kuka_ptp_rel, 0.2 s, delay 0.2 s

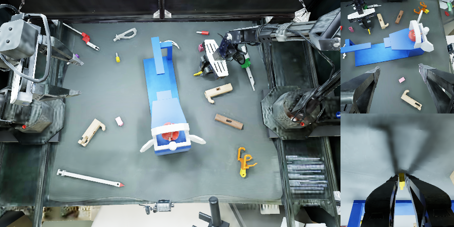R joints -41 10 37 -150 -36 -79, 174 -154 13, -11 31 -94, -96 -27 2, 9. L joints -4 -38 17 4 63 -5, -4 177 378, 1 -75 -66, -100 0 0, 60. Camera -198 -18 812, 25 -1 -97, -2 -100 1

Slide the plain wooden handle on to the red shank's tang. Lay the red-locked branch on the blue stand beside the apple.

R: PTP_REL {A1 0.08, A2 -0.07, A3 -0.05, A4 -0.16, A5 -0.08, A6 0.21}
R: GRIP(20.9)
